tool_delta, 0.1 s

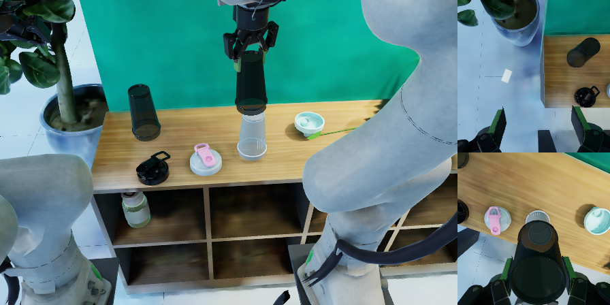R 53 498 866, -2 100 9, 89 -3 46, 65. L -445 401 744, -5 86 50, 99 -1 11, 88. Camera 1092, 0 68 73, 100 0 0

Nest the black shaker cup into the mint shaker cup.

R498509488504506497460
